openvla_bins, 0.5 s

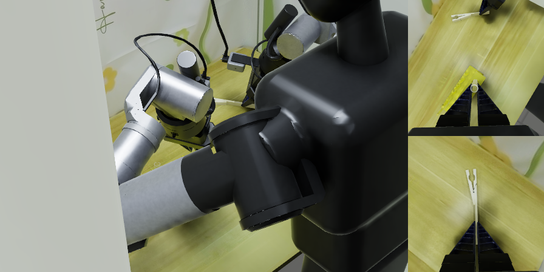R 103 -85 1732, -48 49 73, 22 -74 64, 6. L -20 27 1444, 13 34 93, 95 23 -22, 14. Camera 1198, 0 -70 -72

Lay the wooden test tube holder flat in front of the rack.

133 108 98 128 128 128 0 128 135 135 128 128 127 69
